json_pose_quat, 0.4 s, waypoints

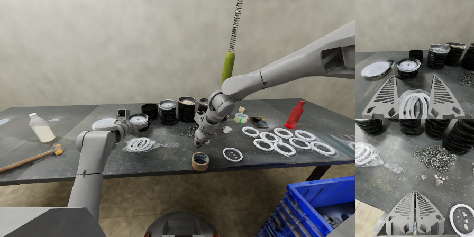R 328 -85 61, 33 15 -93, 40 -92 -1, 3. L 436 278 145, 91 0 -42, 0 -100 -1, 118. Base. Camera -233 24 567, 87 0 -50, 0 -100 -1
{"right": {"position": [0.328, -0.085, 0.061], "rotation": [0.042, -0.962, -0.200, -0.178], "gripper": 0.003}, "left": {"position": [0.436, 0.278, 0.145], "rotation": [0.004, -0.843, 0.002, -0.538], "gripper": 0.118}, "base": [0.000, 0.000, 0.000]}

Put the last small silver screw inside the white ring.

{"right": {"position": [0.293, -0.130, 0.079], "rotation": [0.036, -0.959, -0.198, -0.200], "gripper": 0.000}, "left": {"position": [0.436, 0.278, 0.144], "gripper": 0.119}}
